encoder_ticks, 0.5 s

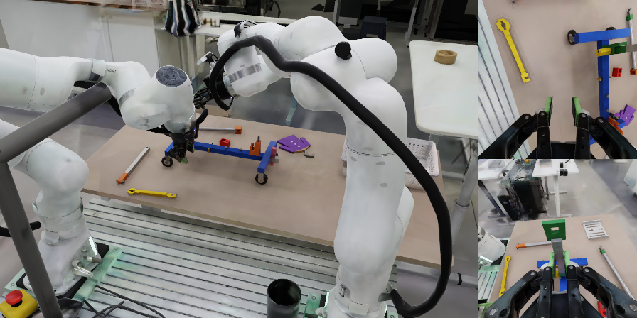R joints 72 10 -25 -113 87 143 -104, 418 188 220, 2 87 -49, 100 -2 1, 14. L joints -21 -46 -41 -159 -4 130 -130, 248 131 137, 41 13 -90, 91 -19 38, 33. Camera -731 -326 829, 80 24 -55, 29 -96 0
2862,2167,1769,762,3039,3677,860,14,1810,1528,1586,244,2002,3525,574,33

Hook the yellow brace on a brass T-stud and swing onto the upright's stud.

2862,2167,1769,762,3039,3677,860,0,1803,1541,1650,221,1920,3425,562,32
